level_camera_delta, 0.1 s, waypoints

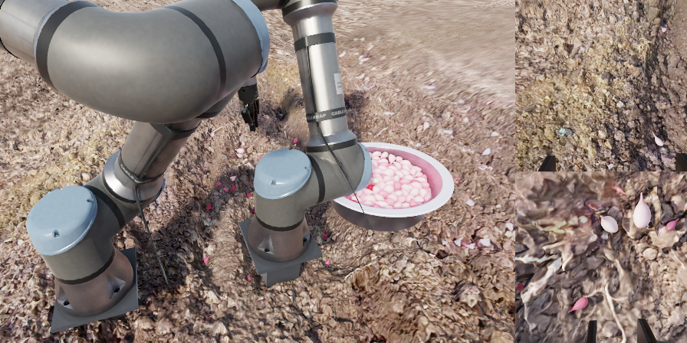R -15 643 1120, 15 98 -11, 31 6 95, 33. L -516 221 754, -14 88 45, 95 -1 31, 88. Camera 753, 0 61 79, 100 0 0

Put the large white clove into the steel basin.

R450570540501498497499
